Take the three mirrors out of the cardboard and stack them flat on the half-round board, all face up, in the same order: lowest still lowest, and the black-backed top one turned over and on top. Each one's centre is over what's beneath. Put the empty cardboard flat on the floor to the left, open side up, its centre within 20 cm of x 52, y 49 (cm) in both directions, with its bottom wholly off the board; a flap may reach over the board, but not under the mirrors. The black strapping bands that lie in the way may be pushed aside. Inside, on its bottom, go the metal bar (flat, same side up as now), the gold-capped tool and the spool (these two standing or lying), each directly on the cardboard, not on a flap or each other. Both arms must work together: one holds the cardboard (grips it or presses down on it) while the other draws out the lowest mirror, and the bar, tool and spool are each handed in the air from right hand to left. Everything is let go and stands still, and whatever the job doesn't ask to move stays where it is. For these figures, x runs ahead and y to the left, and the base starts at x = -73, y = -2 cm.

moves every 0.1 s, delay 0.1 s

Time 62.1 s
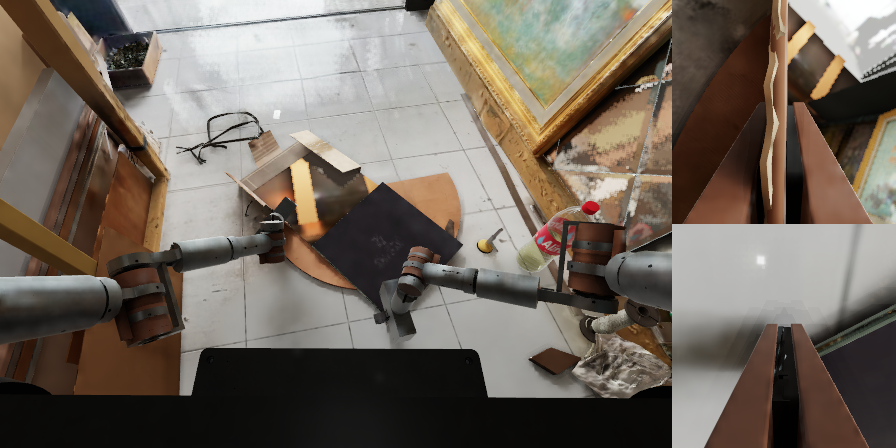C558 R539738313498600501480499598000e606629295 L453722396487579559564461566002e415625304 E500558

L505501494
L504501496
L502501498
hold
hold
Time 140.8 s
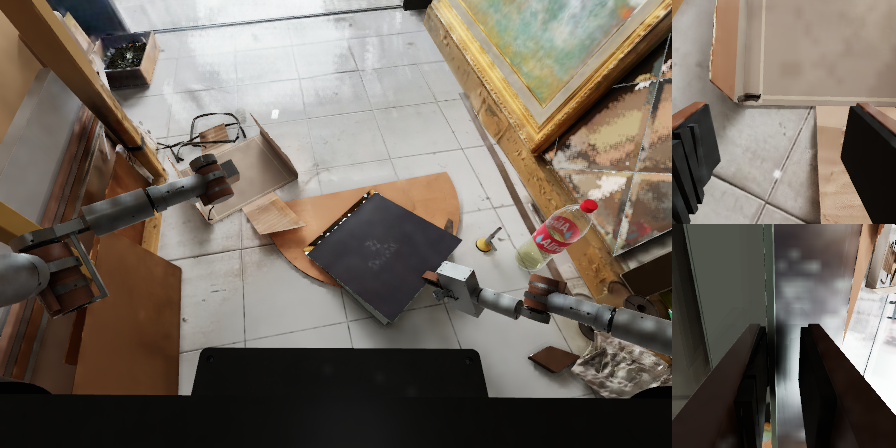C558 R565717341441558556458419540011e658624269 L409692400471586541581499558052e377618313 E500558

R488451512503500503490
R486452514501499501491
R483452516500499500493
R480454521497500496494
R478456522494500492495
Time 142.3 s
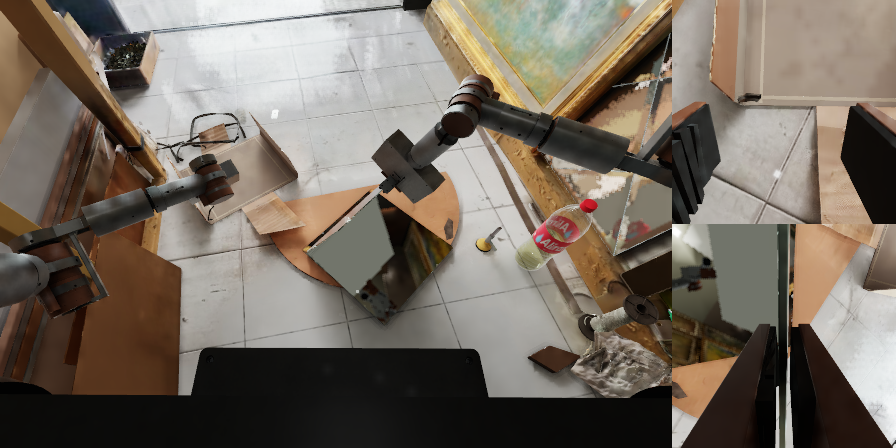C558 R530657376473593526433462564004e622587327 L408692400471586541581499558052e377618313 E500558

R494481503495500495496
R502484498495501495496
R504486495493504494496
R506489494490507491496
R505491495490514492496
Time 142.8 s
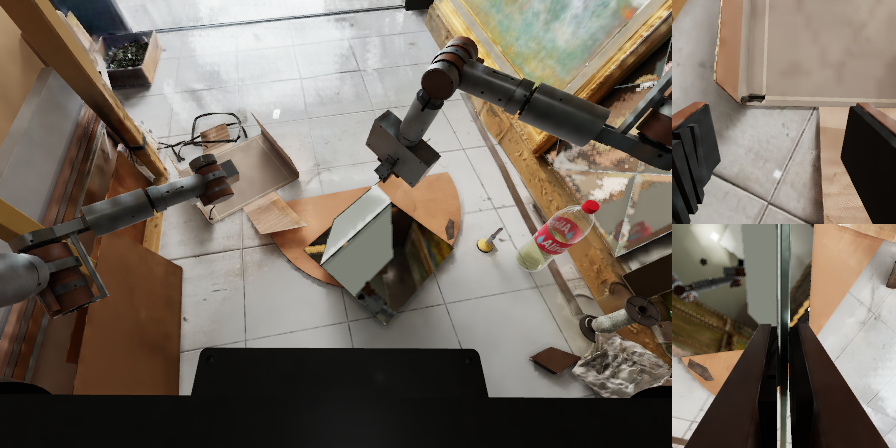C558 R531650375486598514432480571003e611579331 L409692400471586541581499558052e377618313 E500558

R504491496491520494496
R504493495492525495496
R503494496494528496496
R502494497496530498496
R502495497498532499496e496507498
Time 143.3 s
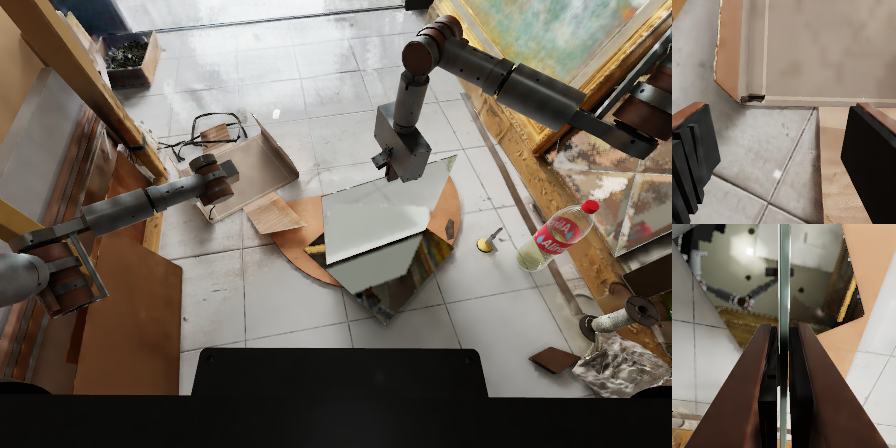C558 R534646372499600501471498596003e601575332 L409692400471586541581499558052e377618313 E500558

R502496497499534500496e499510498
R502497497500536501496
R502498498500538500496
R501499499500539500496
R500499499500539500496
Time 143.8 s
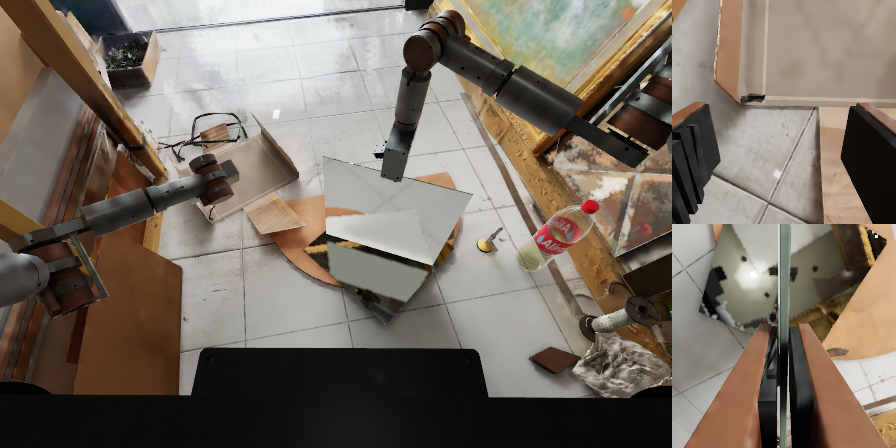C558 R534644371500600500541500591004e600579331 L409692400471586541581499558052e377618313 E500558

R500499499500539500496
R499500500500539501496e495513496
R498501501500539501496e494515495
R497502501500538501496
R497502501500538500496
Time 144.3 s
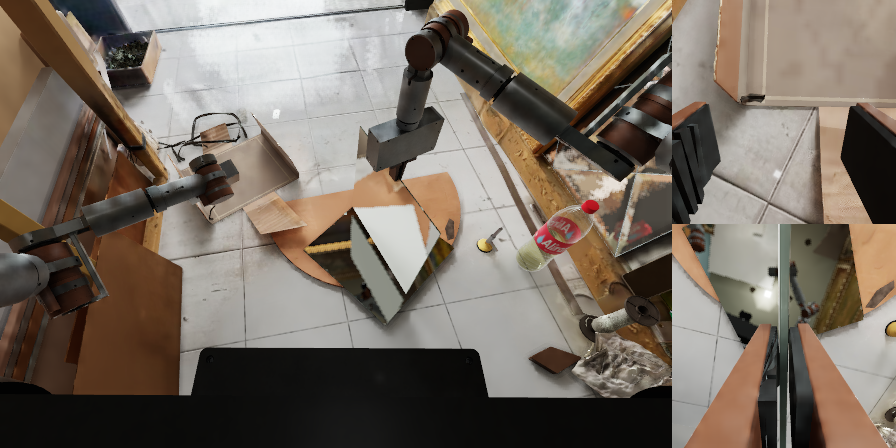C558 R535644371500600501593500536003e599584330 L409692400471586541581499558052e377618313 E500558

R497503502500537500496
R496503502500535501496
R496504503501532503496
R495505503502531504496
R496506504503528506496e504521492
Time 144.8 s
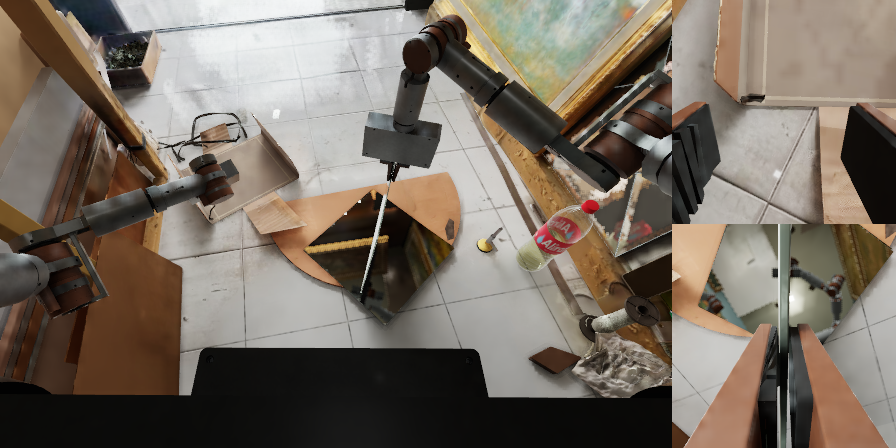C558 R533646372498600502595502468003e597589327 L409692400471586541581499558052e377618313 E500558

R495506504504526508496e508525490
R495509504505521510496
R494509506507516511496
R495510505507510510496
R495511505508504510496
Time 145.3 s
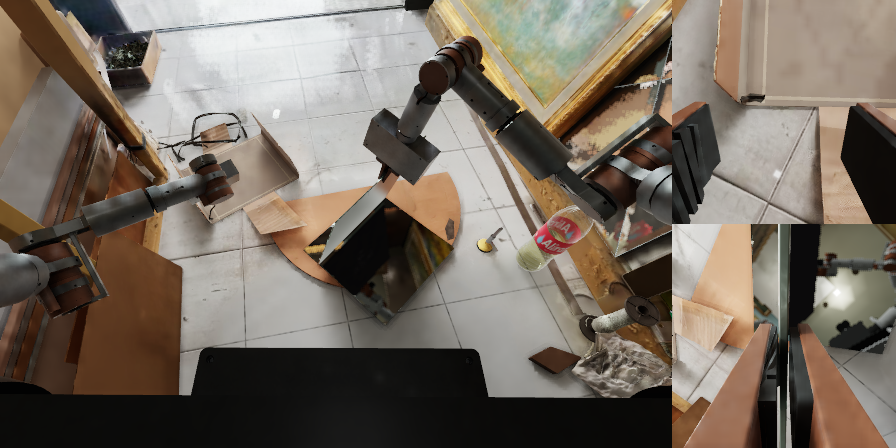C558 R529649375483597516572523434003e602600322 L409692400471586541581499558052e377618313 E500558

R498514503506502507496
R500515501503501503496
R506517494504500504496
R513518488505500506496
R524524478507500508496
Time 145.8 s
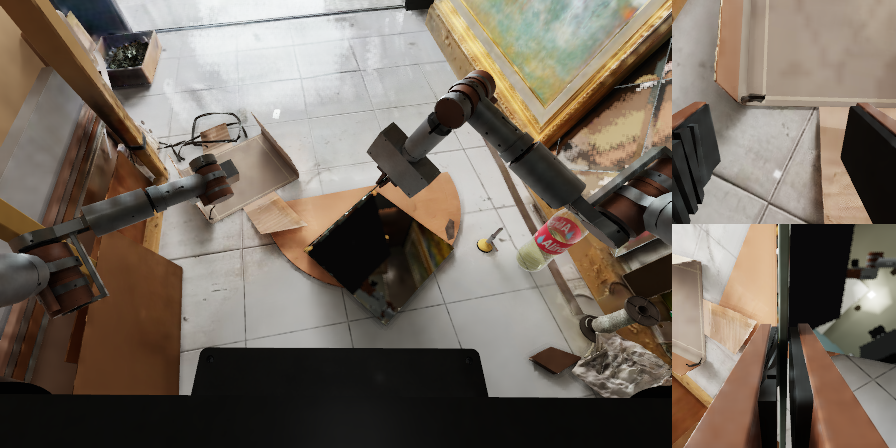C558 R529656375473592527566538436003e613611314 L409692400471586541581499558052e377618313 E500558

R531526472510500510496
R534530469510500511496e561533444
R535532469510500511496e559527437
R534537469510501511496
R532539470510501511496
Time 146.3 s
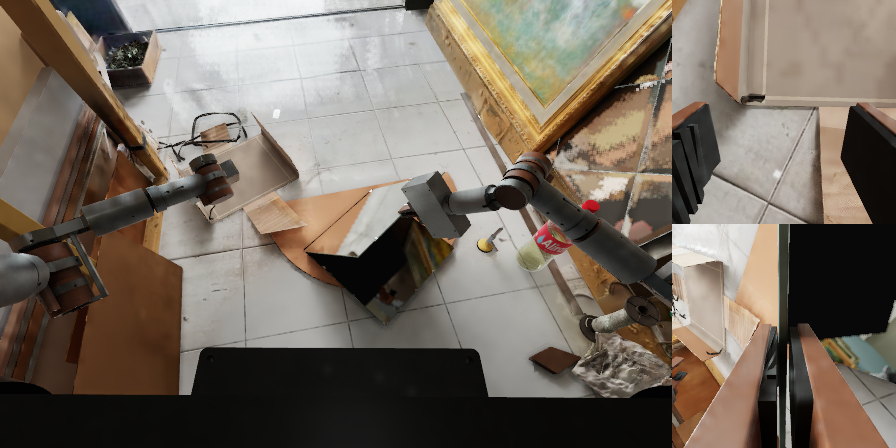C558 R544669361454577545555564446003e642625289 L409692400471586541581499558052e377618313 E500558

R531542471510500510496
R528543472510500510496
R526546474507500509496
R524548476505500506496
R521548480e508496494
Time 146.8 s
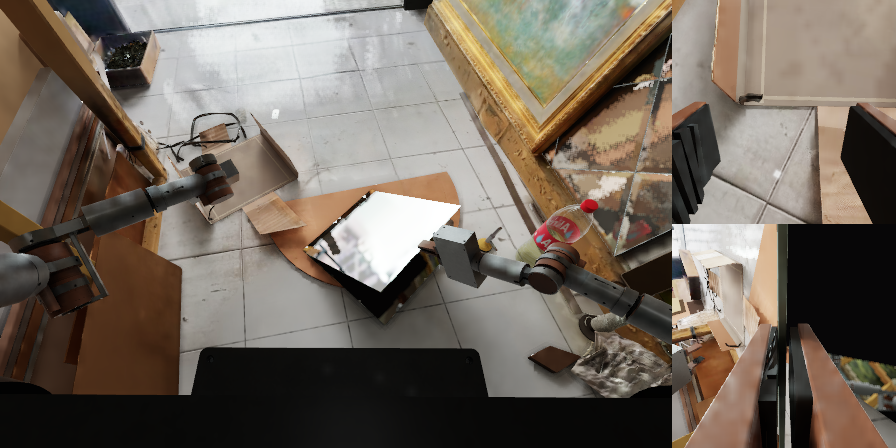C558 R557690348441555558540583461003e661625264 L409692400471586541581499558052e377618313 E500558

R518548482
R515549486498500498496
R512549489496500496495
R509547491496500497493
R506544494497500498492
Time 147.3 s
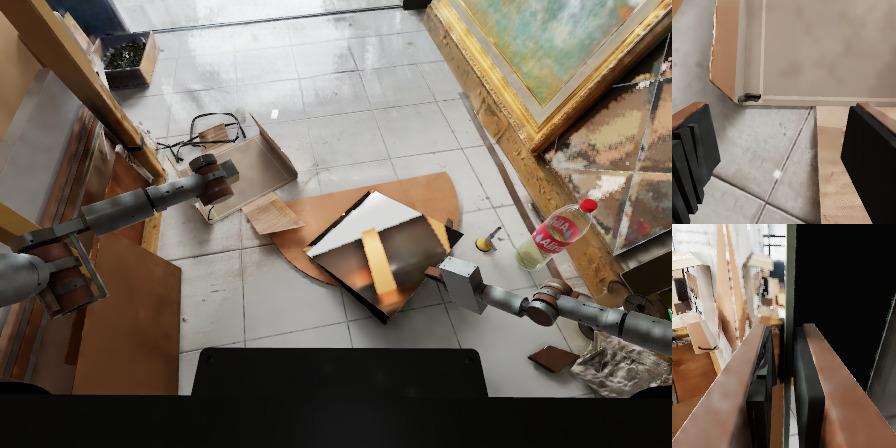C558 R566716340442557558542582460008e660624267 L409692400471586541581499558052e377618313 E500558

R503536497498500498492
R501526499499500499491
R501521499498500499490
R499515500
R500510501
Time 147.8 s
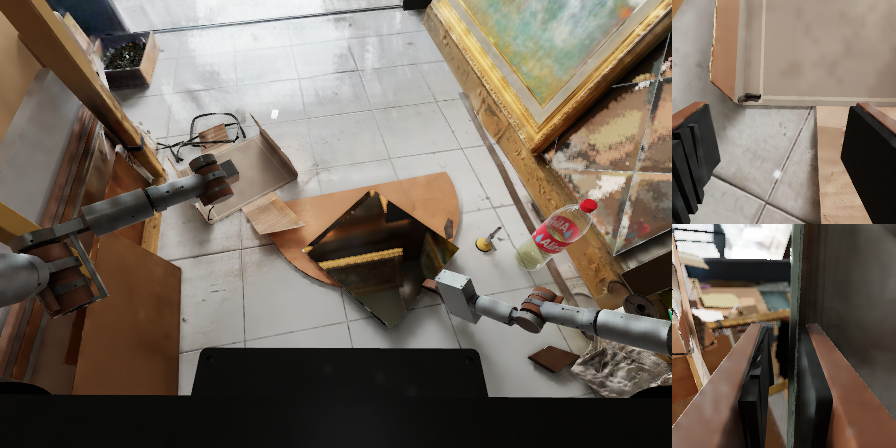C558 R568732338443561555544579458010e652627274 L409692400471586541581499558052e377618313 E500558

R500507500499501499490
R500503500
hold
hold
hold
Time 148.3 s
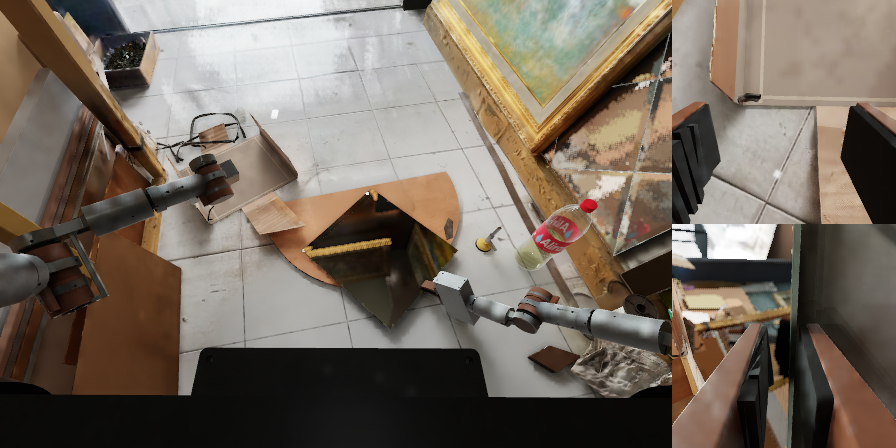C558 R568735338444562555545578457011e650627275 L409692400471586541581499558052e377618313 E500558

R500501501
R500502500
R499502500499499499514
R500503500
R500503501499500499500
R500503500499500499494
R503498497500500499494
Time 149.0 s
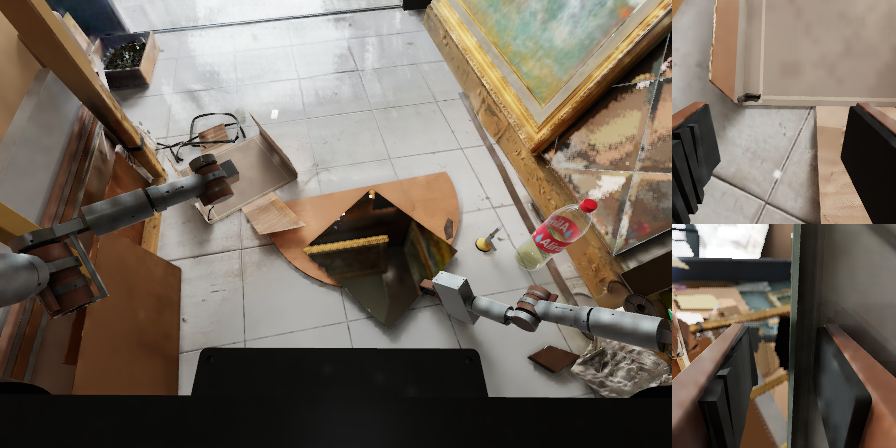C558 R568736338445564554546577456022e650627275 L409692400471586541581499558052e377618313 E500558

R506494495
R509485491
R512477489
R515469486500500499500
R521466484501501497500
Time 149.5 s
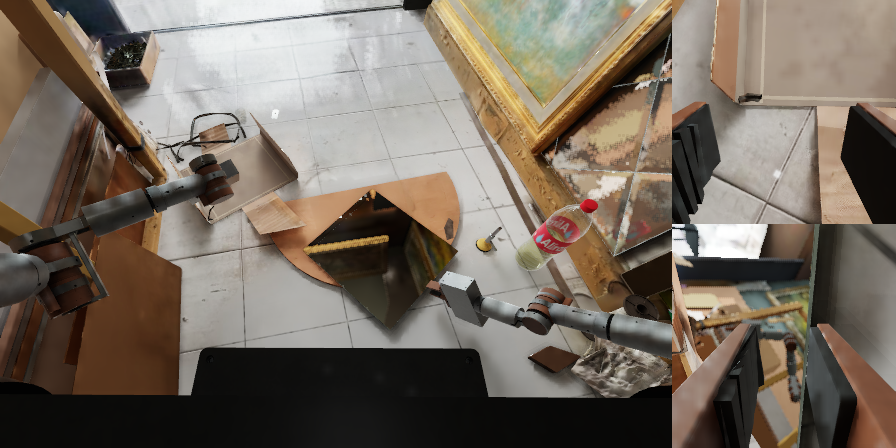C558 R571727335446565553547576456019e657625266 L409692400471586541581499558052e377618313 E500558

R533474478503504491506
R543482474505507485506
R553492464505509482509
R556496462506509480508
R556497461507509479509
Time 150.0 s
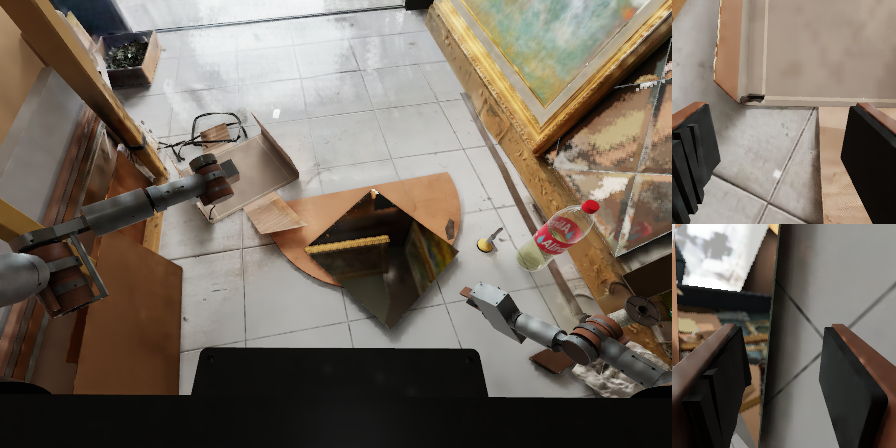C558 R593715322469570564561566457031e658626224 L409692400471586541581499558052e377618313 E500558

R555495463507509479508
R555496463506509480509
R555496462506509480508
R554496463506509479509e426488449
R553495463507510479508e418490462
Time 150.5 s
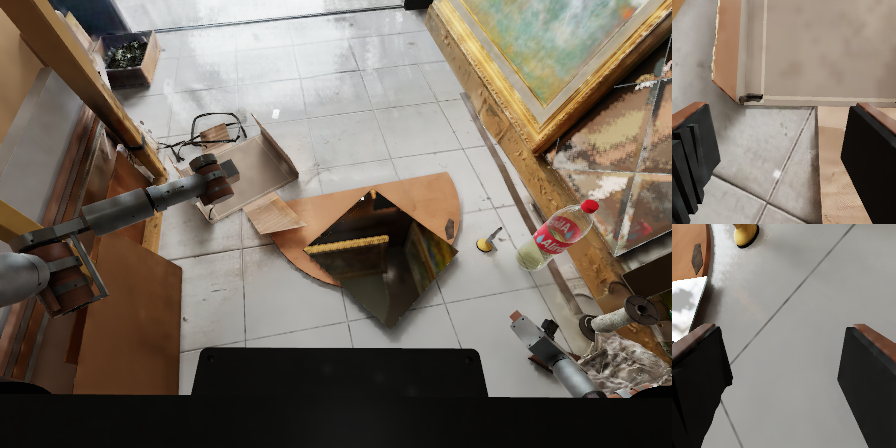C558 R623712304508565576577543454049e631621187 L409692400471586541581499558052e377618313 E500558

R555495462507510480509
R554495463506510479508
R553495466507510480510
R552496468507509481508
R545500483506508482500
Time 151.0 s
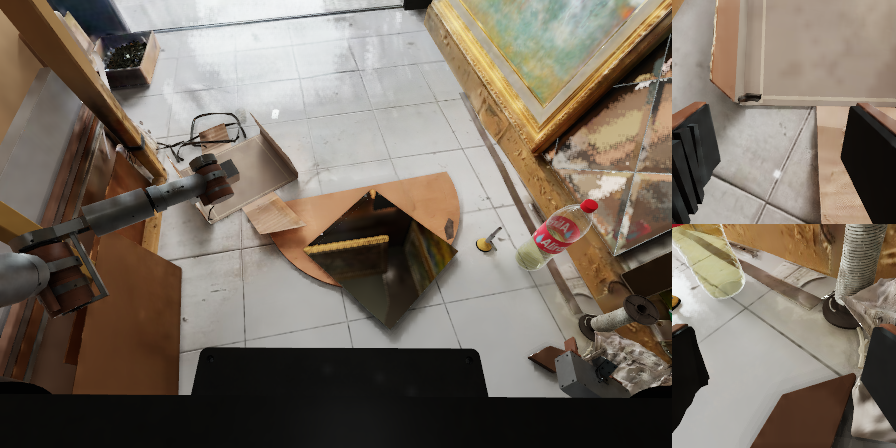C558 R653707285544543579581518445068e592621182 L409692400471586541581499558052e377618313 E500558

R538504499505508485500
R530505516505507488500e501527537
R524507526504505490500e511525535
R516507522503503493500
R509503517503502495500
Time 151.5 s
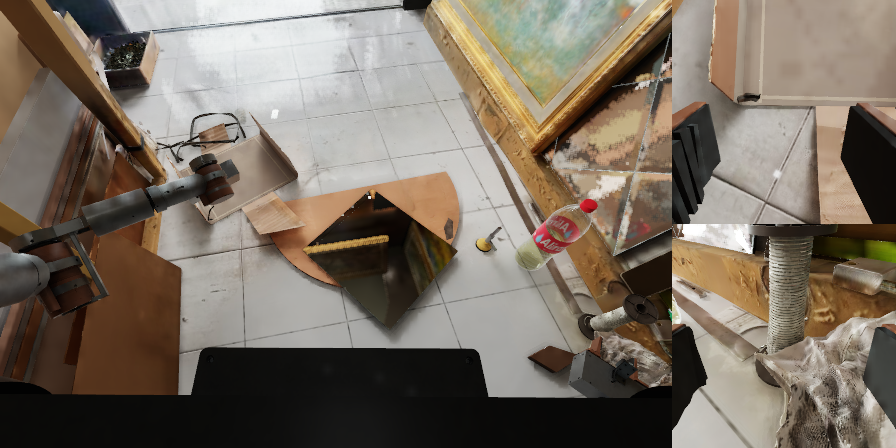C558 R670710288562523575577501436068e585633200 L409692400471586541581499558052e377618313 E500558

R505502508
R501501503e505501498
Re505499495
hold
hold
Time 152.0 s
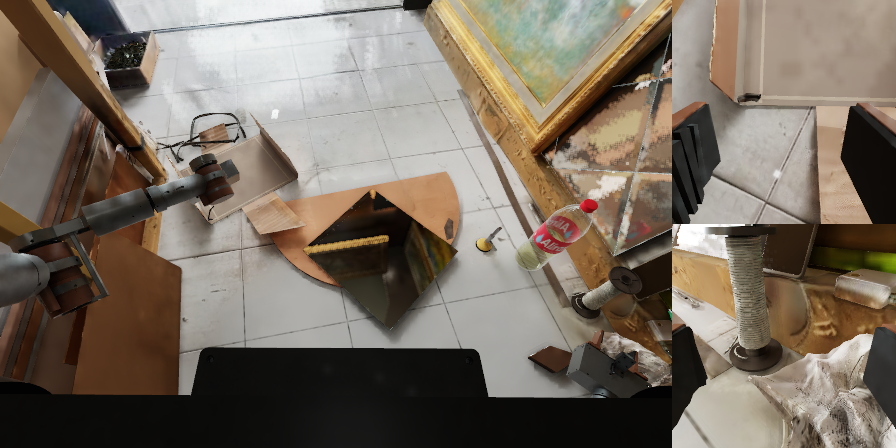C558 R673710291564520575576500435068e587636205 L409692400471586541581499558052e377618313 E500558

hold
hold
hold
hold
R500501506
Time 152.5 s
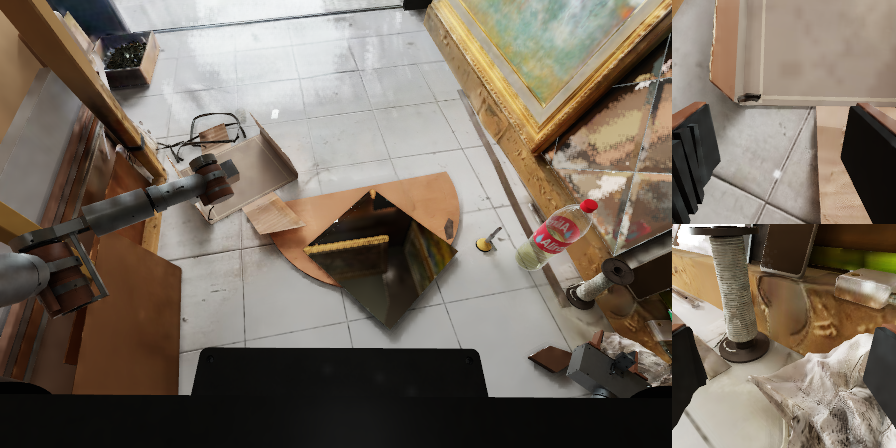C558 R673710290564520575576500435068e587636205 L409692400471586541581499558052e377618313 E500558

R500501512
R501500523
R502500532499501500500e506507513
R502500538500501500495e507509518
R502500540501501500495
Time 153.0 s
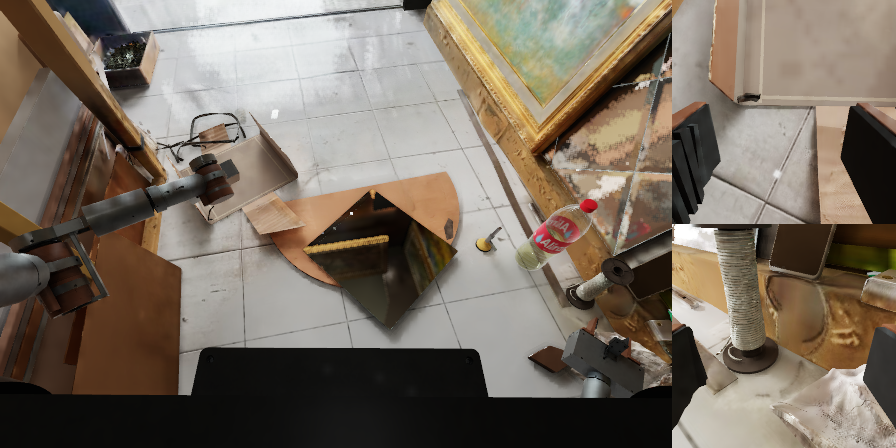C558 R674711301564521574575499434067e588638210 L409692400471586541581499558052e377618313 E500558

R502500538500501500495
R502499536
R502499527500501500500
R502500518
R500500509e505502503
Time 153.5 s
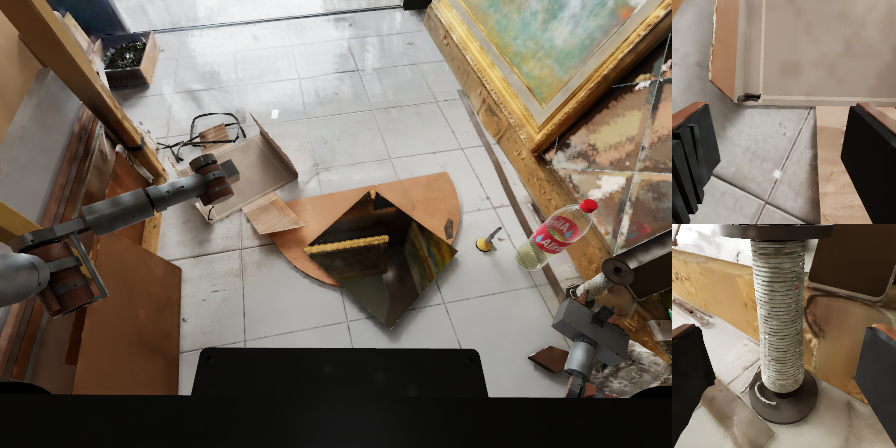C558 R675711318565521573574500433061e589642221 L409692400471586541581499558052e377618313 E500558

R500500503e505501498
hold
hold
hold
R503501503
R506502506
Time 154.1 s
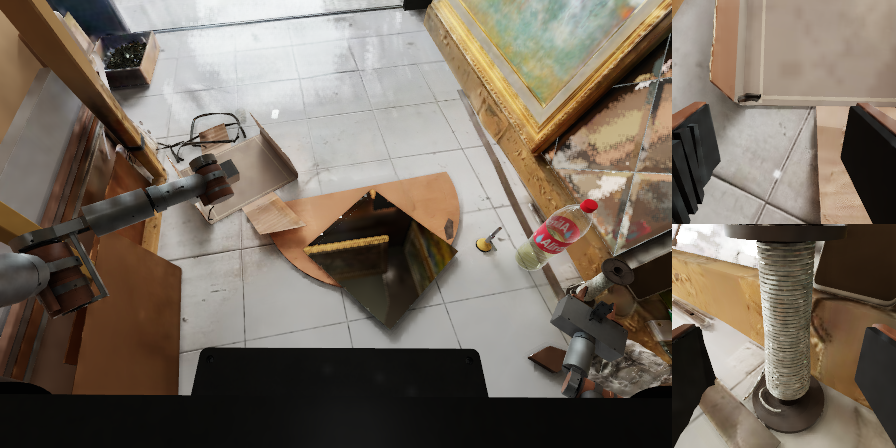C558 R675711320566521572574499433061e591643223 L409692400471586541581499558052e377618313 E500558

R512503511501500500494
R516503516501501500494
R516504517
R516503518
R516504517
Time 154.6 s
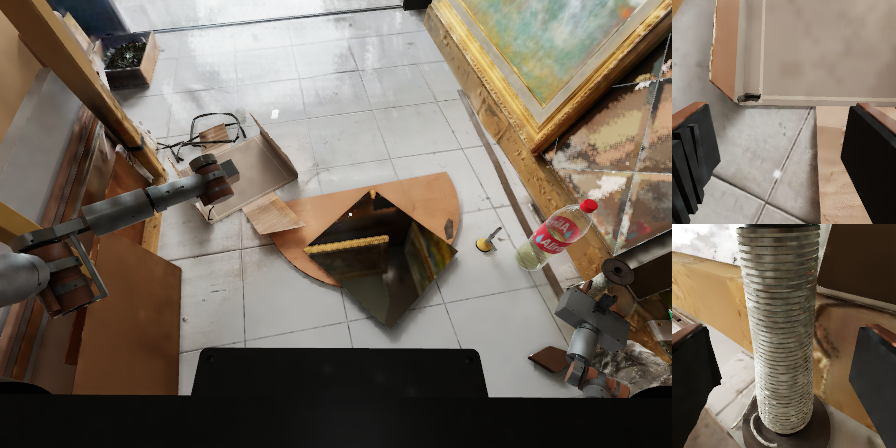C558 R682713326566521572574500432056e597645229 L409692400471586541581499558052e377618313 E500558

R515504518
R511504513
R508501509
R504500505500500500460
R501500502500500500460
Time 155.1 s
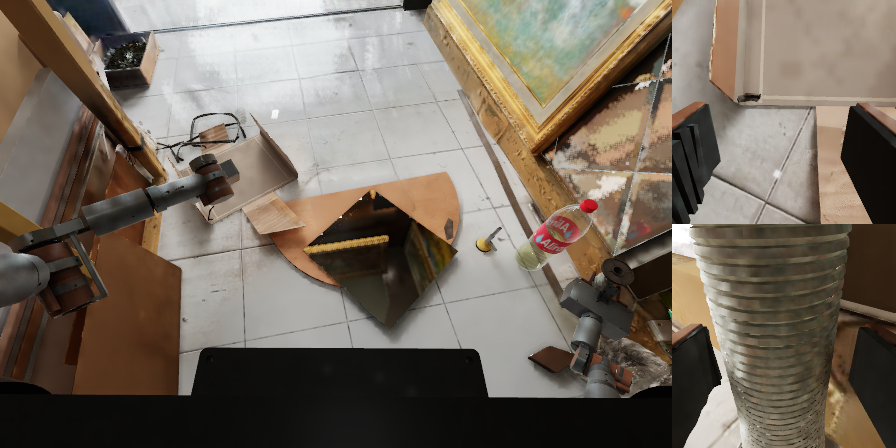C558 R688715333566521572574500432045e603646236 L409692400471586541581499558052e377618313 E500558

R500501500500500500465
R500501500501500501468
R500500500501500501468
R500500500500500500468
hold
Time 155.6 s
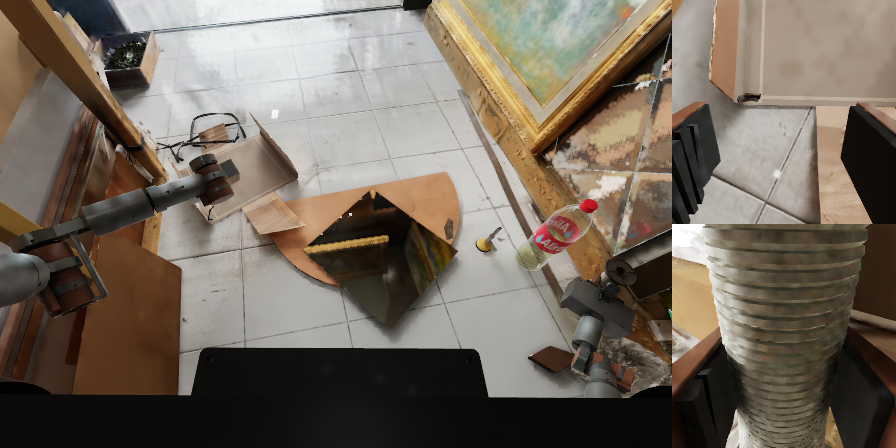C558 R689714333566520572574500432032e603646236 L409692400471586541581499558052e377618313 E500558

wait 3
R499497500
R499493500
R498484499
R496477499
R492468499
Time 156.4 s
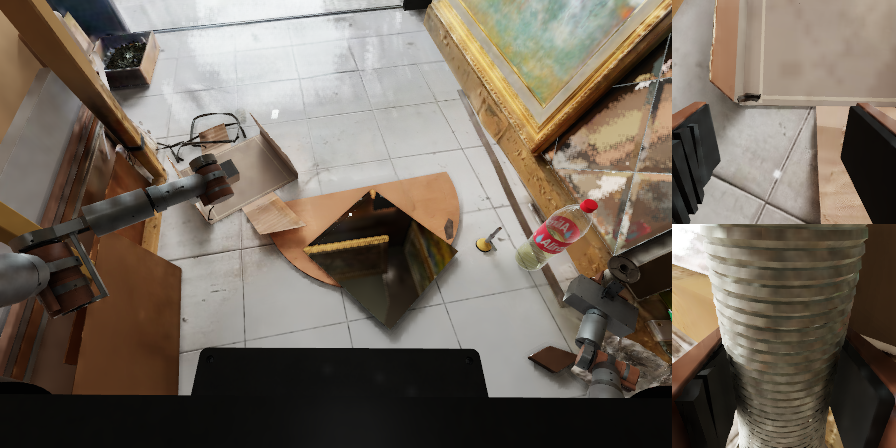C558 R688709334566521572574500432032e602646232 L409692400471586541581499558052e377618313 E500558

R490462497
R480465493497497503490e495491460
R471471491494494505490e503488452
R458480487491489507490
R448490483488485511490
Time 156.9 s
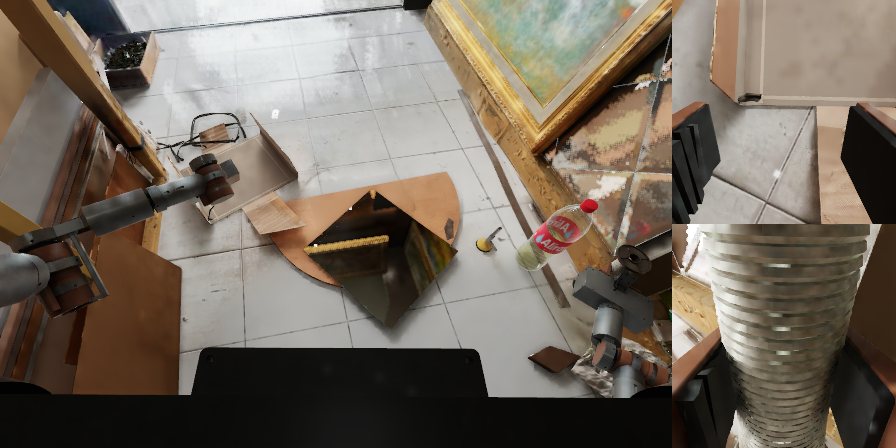C558 R677692331560529574578501437032e600641214 L409692400471586541581499558052e378618313 E500558

R442498483485484512490
R440498489485484511490
R439500497487484511490e540488485
R439502503488485511490e535496500
R438501508489486510490
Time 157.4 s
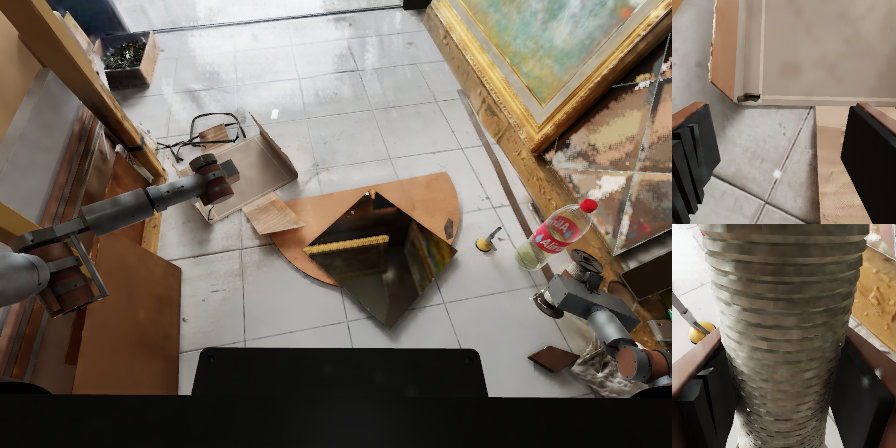C558 R645691327527560575592508461032e617633196 L409692400471586541581499558052e377618313 E500558

R437501511489486510490
R437500512489486510490
R437500512490487510490
R438501512489487510490
R437500513489486511490
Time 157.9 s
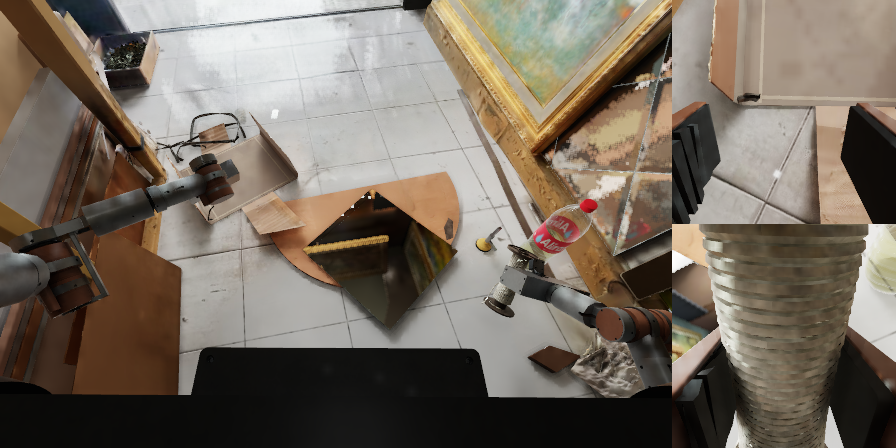C558 R610693332495578563596521481032e625637209 L409692400471586541581499558052e377618313 E500558

R438498513490487510490
R438497514490488510490e484514547
R438494516491489509490e478512548
R439491518493490508490
R439488519493490508490
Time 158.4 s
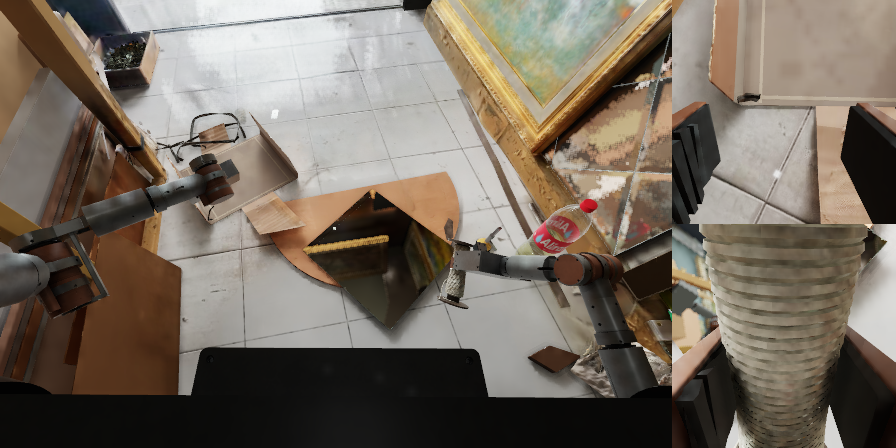C558 R577692338467585541593537498032e620644235 L409692400471586541581499558052e377618313 E500558

R439486520493491508490
R439484520494492507490
R439485519494492507490
R440486519493491507490
R438484519493491507490
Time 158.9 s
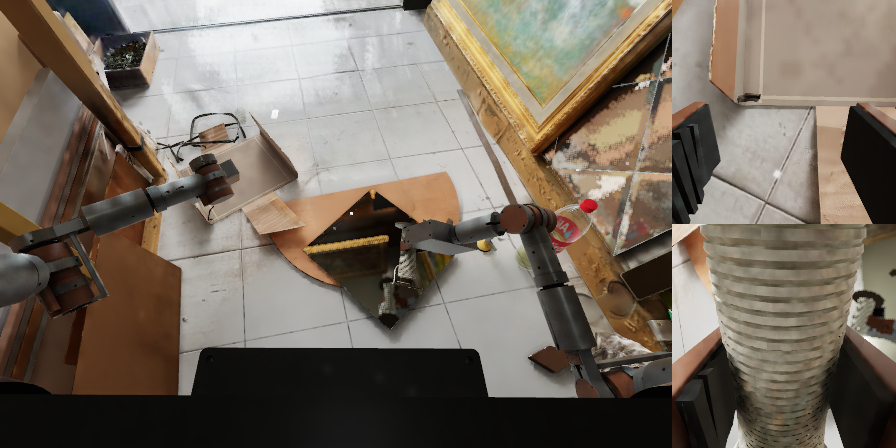C558 R544686348450583522586550506032e604644260 L409692400471586541581499558052e377618313 E500558

R439485519493492507490
R439484519493491507490
R444485518494492507490
R449485517494493506490
R464490511496495504490
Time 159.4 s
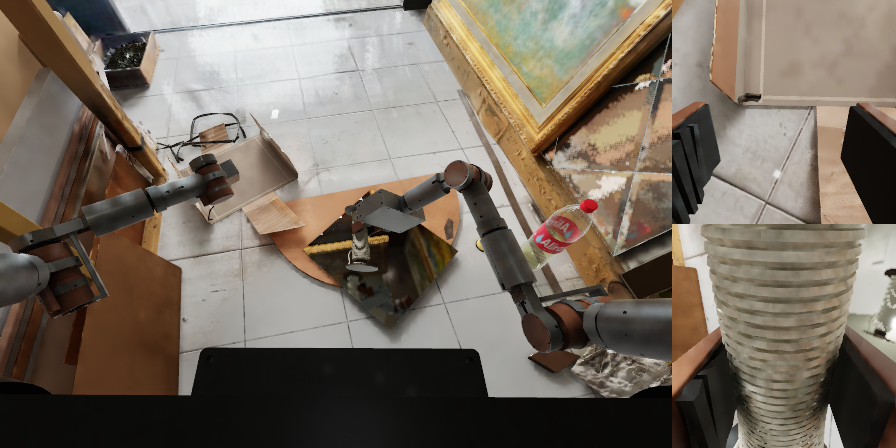C558 R513680357437578502577562511032e587634283 L409692400471586541581499558052e377618313 E500558

R477492508498497503490
R489497503
R497498502
hold
hold
